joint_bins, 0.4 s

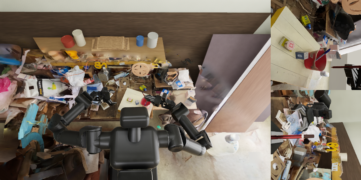R joints 16 -51 3 -130 -43 12 34, 374 -112 254, 42 90 -11, 91 -42 1, 7. L joints -30 67 -48 -110 45 12 -44, 414 144 173, 15 -87 -47, -98 -17 0, 106. Camera -149 12 1321, 49 -3 -87, -2 -100 2

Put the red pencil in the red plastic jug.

128 134 137 139 139 117 132 0 128 128 128 128 128 128 128 255
